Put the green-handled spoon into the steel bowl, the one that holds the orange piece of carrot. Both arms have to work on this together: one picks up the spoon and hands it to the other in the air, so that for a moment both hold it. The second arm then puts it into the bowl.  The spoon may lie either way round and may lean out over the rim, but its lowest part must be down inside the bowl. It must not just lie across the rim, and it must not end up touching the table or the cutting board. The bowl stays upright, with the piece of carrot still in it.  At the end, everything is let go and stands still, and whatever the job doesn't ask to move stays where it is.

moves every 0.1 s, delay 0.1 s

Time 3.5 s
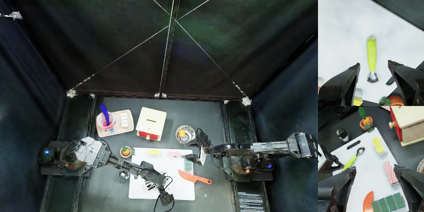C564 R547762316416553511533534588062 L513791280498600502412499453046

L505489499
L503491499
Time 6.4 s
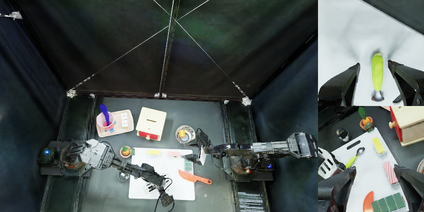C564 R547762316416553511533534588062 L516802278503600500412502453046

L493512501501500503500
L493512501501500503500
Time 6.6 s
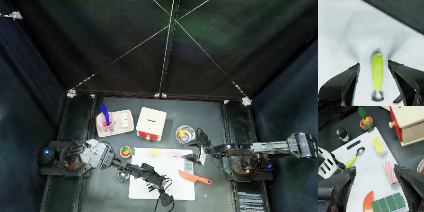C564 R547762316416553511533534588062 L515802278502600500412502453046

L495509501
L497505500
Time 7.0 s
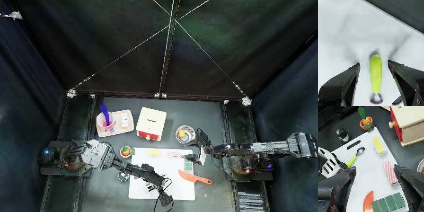C564 R547762316416553511533534588062 L514804278501600500411501453046

L498502500
L498503499
L499502499
L499502499
L499502499
hold
L499502499
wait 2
L499502499
L499502499
L499502499
L499500499
L499498499
L499499499500500501462
L499498499500500501462
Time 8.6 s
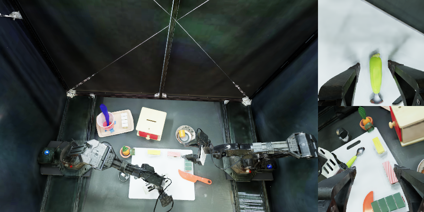C564 R547762316416553511533534588062 L514804278501600500411501454046

L499499499500500500475
L500499500500500500488
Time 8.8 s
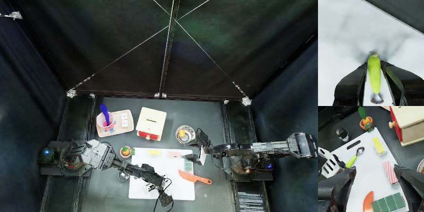C564 R547762316416553511533534588062 L514804278500600501411501454021

L500499500500500500488
L499499500500500500488
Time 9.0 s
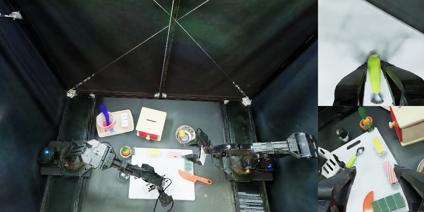C564 R547762316416553511533534588062 L514804278500600501411501454021

R499499499507496499500 L500489500499500498490
R497498499514492497500 L500479500499500496490
R494495497526484495500 L503459503498508488490
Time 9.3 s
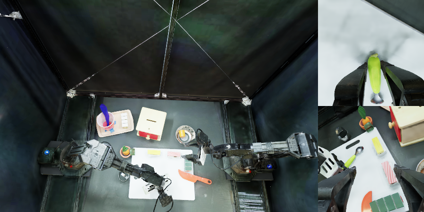C564 R547763316417554511531529590062 L514804278500600501411500454021

R490491496533479494500 L507442505497516480490
R488488495535476493500 L510438509498525474490
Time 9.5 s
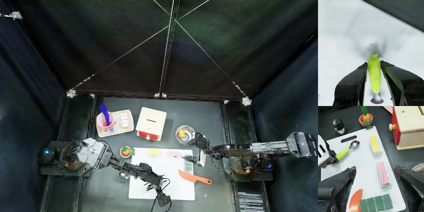C564 R546763316418556512521510597062 L513799279505600499409505459021

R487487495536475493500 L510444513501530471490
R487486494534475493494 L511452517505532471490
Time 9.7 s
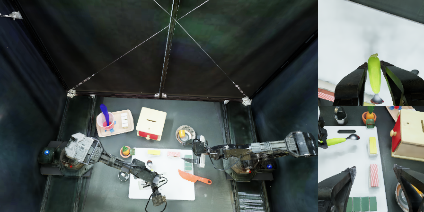C564 R545762315419558512504485599062 L514789279520598496405518476015

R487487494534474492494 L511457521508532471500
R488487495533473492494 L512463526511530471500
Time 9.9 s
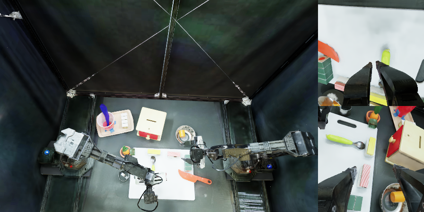C564 R543761315421560511485463592058 L515783281534594493406534498005

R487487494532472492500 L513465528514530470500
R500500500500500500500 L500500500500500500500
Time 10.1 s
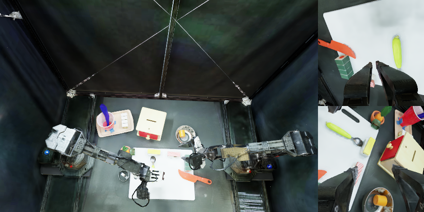C564 R542760314423563511465445576055 L516778285548588491415548521005

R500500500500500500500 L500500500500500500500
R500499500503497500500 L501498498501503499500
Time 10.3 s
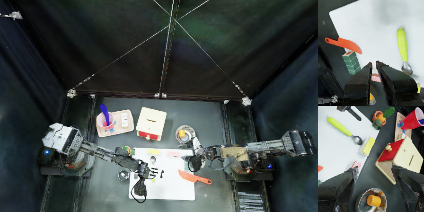C564 R542760314424564511463444574054 L516777286549587491416550523005

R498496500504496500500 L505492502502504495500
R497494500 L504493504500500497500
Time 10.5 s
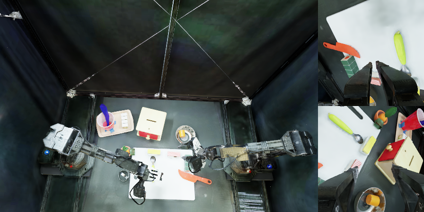C564 R542761314424565510460442571054 L516778285548587490417549527005

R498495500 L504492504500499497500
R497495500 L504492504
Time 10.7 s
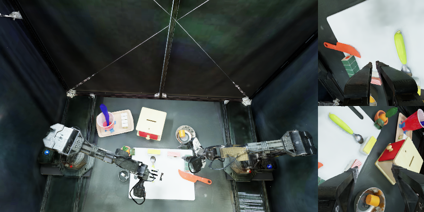C564 R542761314425565510460442571054 L516778285549587490417549527005

R497494501 L500500506500496503540
R497495500 L496510507500493508540
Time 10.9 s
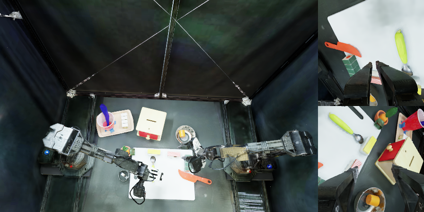C564 R542761314425565510460442571054 L516778286549587491417549527012

R497495500 L494520507500488518526
R499497500 L494527507501484526507
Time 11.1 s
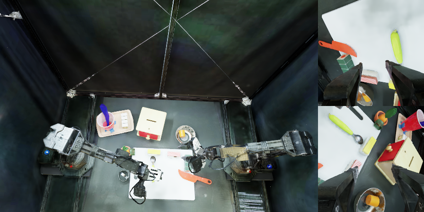C564 R542761314424564510460442571054 L515780286544590493413544523041

R499497500 L494531506501482530500
L495532505501482531500
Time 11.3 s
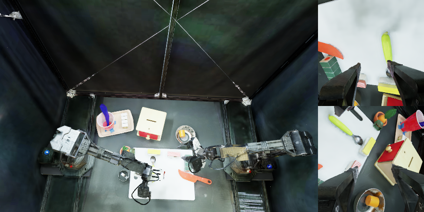C564 R542760314424564510460442571054 L513785288528596497405528514044

L498532503501487522500
L500533503501491514500
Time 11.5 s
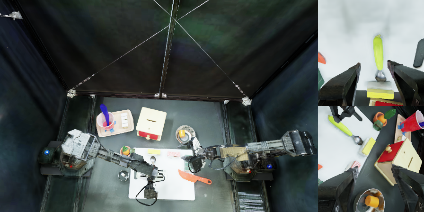C564 R541760314424564510460442571054 L512791288511599500401511504045

L501529502501496506500
L502523502
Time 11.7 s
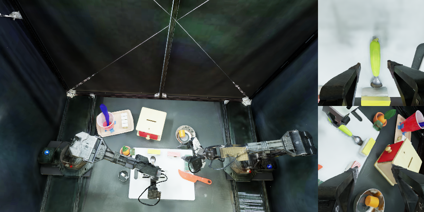C564 R541760314424564510460442571054 L511796288504600502400504500045

L503517502
L501516502
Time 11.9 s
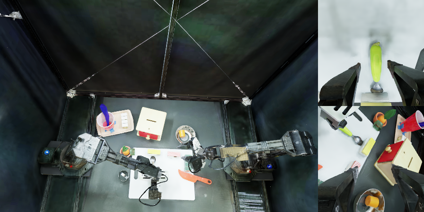C564 R541760314424564510460442571054 L512800288503600502400503499045

L500511502
L500506503
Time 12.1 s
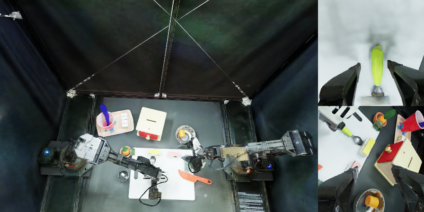C564 R541760314424564510460442571054 L512802288503600501400503499045

L499504502
L499503502
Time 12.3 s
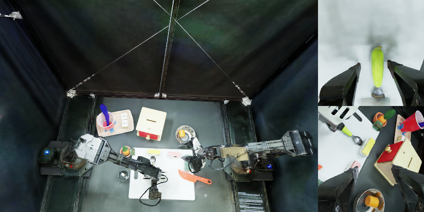C564 R541760314424564510460442571054 L512802288503600501400503499045

L500502503
L499502503
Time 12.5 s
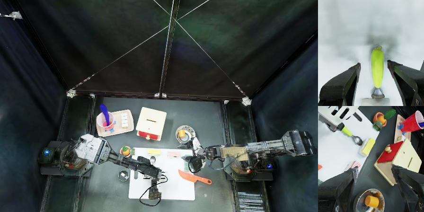C564 R541760314424564510460442571054 L512803288503600502400503499045

L500502502
hold
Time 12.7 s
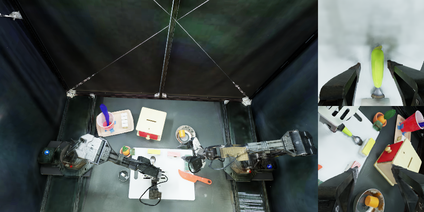C564 R541760314424564510460442571054 L512803289503600502400503499045

hold
hold
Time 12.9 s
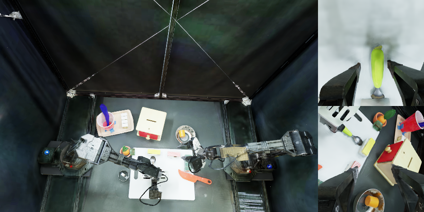C564 R541760314424564510460442571054 L512803289502600502400502498045

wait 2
L498500498499500501500
L496501497
L496503497499500502500
L496505498498500502500
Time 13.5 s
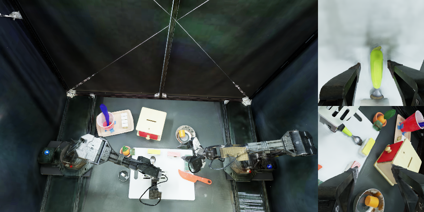C564 R541760314424564510460442571054 L512803288502600501400502498045

L496504498
L498502499
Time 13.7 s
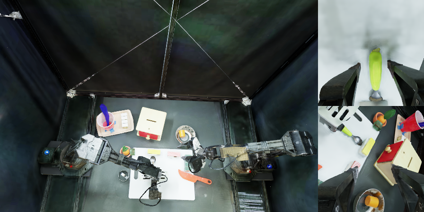C564 R541760314424564510460442571054 L511804288501600500400501497045

hold
L498502500
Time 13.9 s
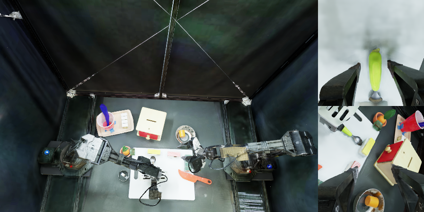C564 R541760314424564510460442571054 L511804288501600500400501497045

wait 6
L499502500
L499502500
L499502500
hold
hold
hold
R500500500500500500495 L499499500
R500501500500500500495 L499497499
L499498499500501501463
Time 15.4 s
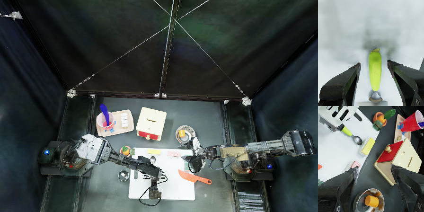C564 R541760314424564510460442571051 L511804288501600500400501497045

L499498499500501501463
L501498499500501500476
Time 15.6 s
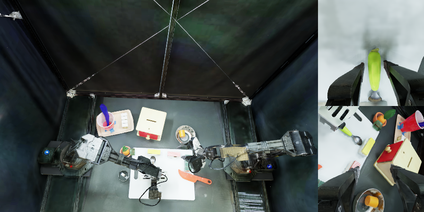C564 R541760314424564510460442571050 L510804288500600500400500498026

L501498499500501499488
L501498499500501499488
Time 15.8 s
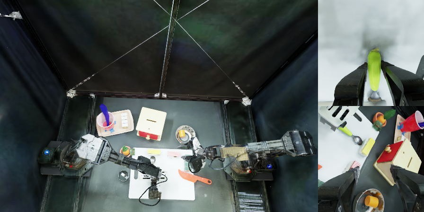C564 R541760314424564510460442571050 L510804288499600500400499498021

L501498500500501499488
L501488499500501497490
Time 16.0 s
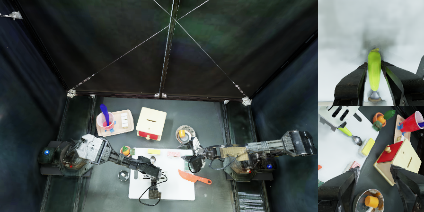C564 R541760314424564510461442571050 L510804288499600500400499498021

L502477500499500495490
L504456502498506486490
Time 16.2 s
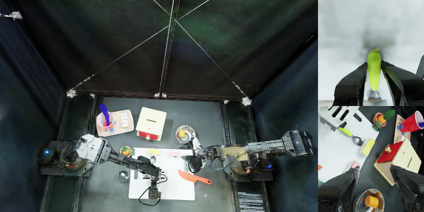C564 R541760314423564510461442571050 L510804288500600500400500498021

L505441503497511478490
R499500500506495498500 L508439507499517472490
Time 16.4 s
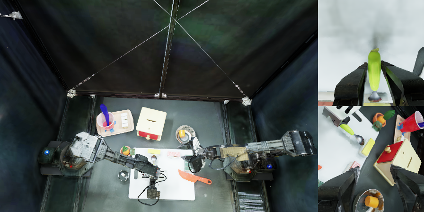C564 R541760314423564510461442571050 L511796288508600498400509503021

R497498499511490496500 L509445511502521469490
R493493499520481494500 L511455516506523468490
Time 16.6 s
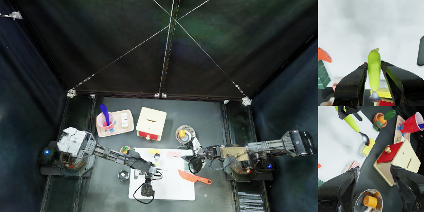C564 R541760314424564510457439567050 L512785289525597496404526515021

R489489499525476493500 L512459519508523468490
R487487499526473493500 L515466524512522469490
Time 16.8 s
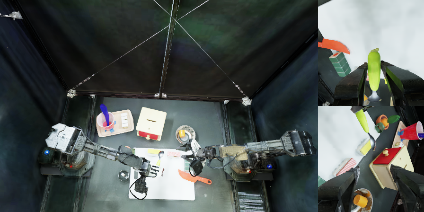C564 R540759313426566508446433550050 L515778292543590494415542531021

R486488499525472493500 L517470529514519470490
R489490500519478494500 L517480528512512478490
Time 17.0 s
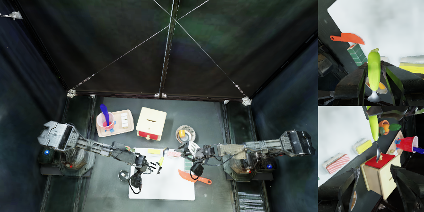C564 R539758313427568507437429533050 L517773295554584493426552542021

R491491500513484496500 L515486526509507484490
R495494500506491498500 L509493515505503492490
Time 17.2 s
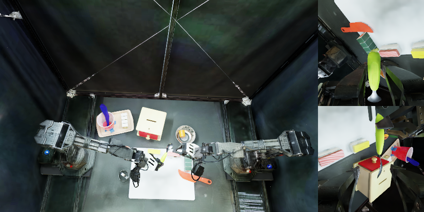C564 R536756313429571504430429508050 L521769301568573494441559556021

R497495501502497500500 L504496507501500496490
R498496501
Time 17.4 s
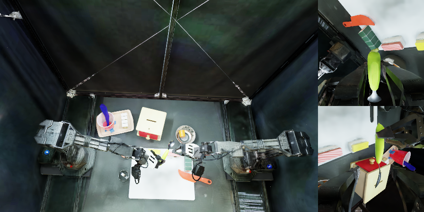C564 R536756313430572503428430502050 L522768304571571495445559558021

R498497500
R498497500
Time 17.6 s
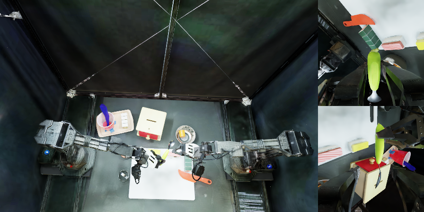C564 R536755313430572503428430502050 L522768304571570495445560558021

R498497500
R498497500
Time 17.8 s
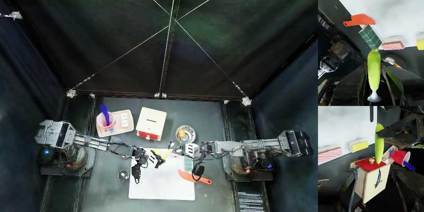C564 R536755313430571503429430502050 L522768304571570495445560559021

R499498500
hold
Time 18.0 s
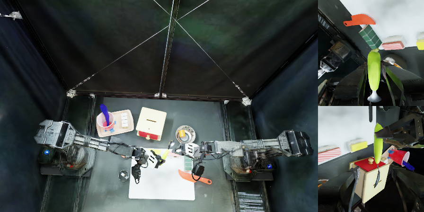C564 R535755313430571503429430502050 L522767304571570495445560558021

hold
hold
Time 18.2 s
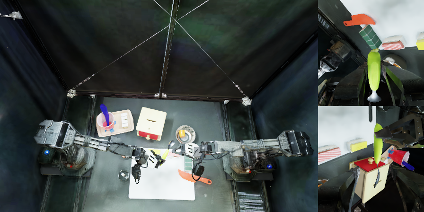C564 R535755313430571503429430502050 L522767304571570495445560558021

R491505502498501500493
R483510503496503500493
R475516505496504501500
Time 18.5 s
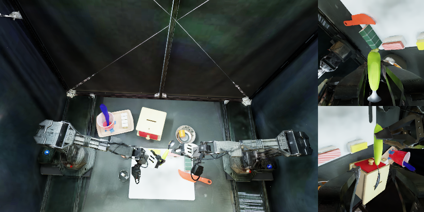C564 R534756313430571502429430504045 L522767304571570495445560558021

R471520506496504501500
R473520504498503501500
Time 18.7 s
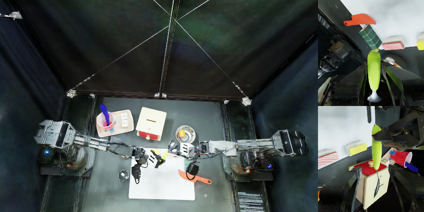C564 R529759314430572502429430507043 L522767304571570495445560558021

R477518504
R487511502500500500465
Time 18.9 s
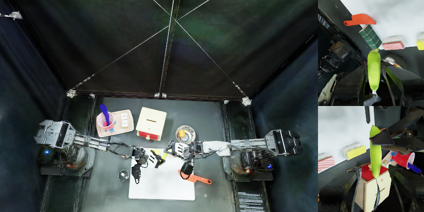C564 R525763314430571503429430510043 L522767304571570495445560558021

R494503501500500500465
R498499501500500501479
